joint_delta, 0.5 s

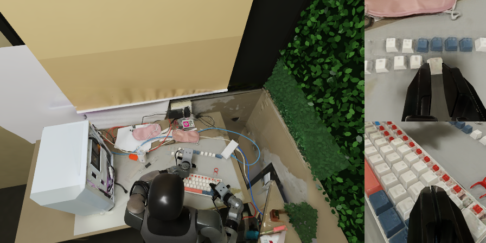R joints 7 -20 -20 1 4 -9 67, 207 -187 39, 62 66 -42, 74 -67 3, 0. L joints -69 11 -71 25 -88 11 59, 362 -55 42, 75 -12 -65, -15 -99 0, 13. Camera -83 -43 1145, 52 3 -85, 7 -100 1

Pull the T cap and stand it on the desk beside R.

R506500503503495510499500 L486456497628514490418487
